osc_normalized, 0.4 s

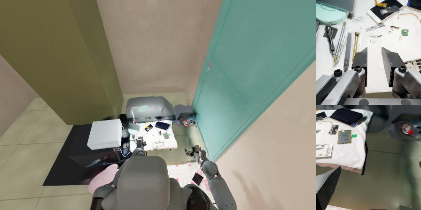R 418 -340 211, 79 20 -58, 25 -97 1, 101. L 524 99 146, 74 1 -67, 5 -100 4, 19. Camera -64 -38 1297, 68 -2 -73, -2 -100 0

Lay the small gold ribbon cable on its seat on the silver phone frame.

[0.000, 0.000, 0.000, 0.000, 0.000, 0.000, -1.00, 0.186, -0.190, -0.140, -0.018, 0.179, 0.085, 0.64]
